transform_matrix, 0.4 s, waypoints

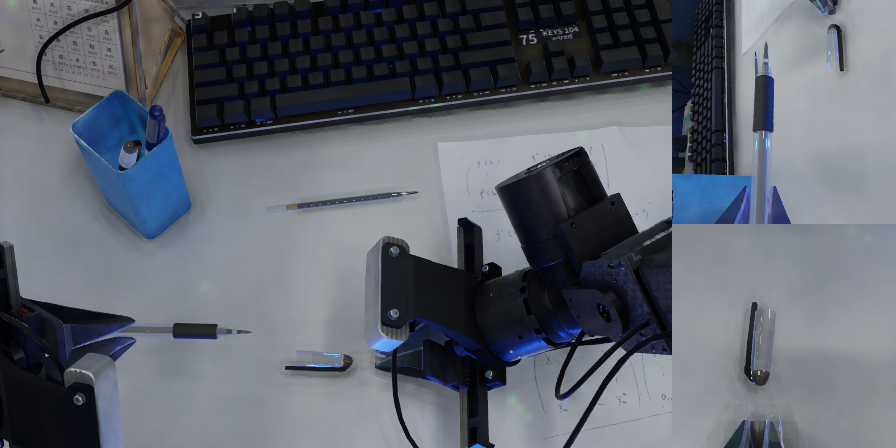R 304 0 13, 3 76 -65, 100 -3 0, 9. L 286 187 98, 56 -68 -47, -62 3 -78, 10. Camera -5 0 715, 52 5 -85, 1 -100 -6
right matrix: 0.020 0.999 0.027 0.304 0.648 -0.033 0.761 0.000 0.761 0.002 -0.648 0.013; gripper: 0.009
left matrix: -0.545 -0.622 0.562 0.286 -0.734 0.028 -0.679 0.187 0.407 -0.782 -0.472 0.098; gripper: 0.010

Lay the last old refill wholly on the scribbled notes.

right matrix: 0.019 0.999 0.027 0.303 0.648 -0.033 0.761 0.002 0.762 0.003 -0.648 0.015; gripper: 0.020
left matrix: -0.548 -0.617 0.565 0.287 -0.734 0.030 -0.679 0.187 0.402 -0.787 -0.469 0.099; gripper: 0.000
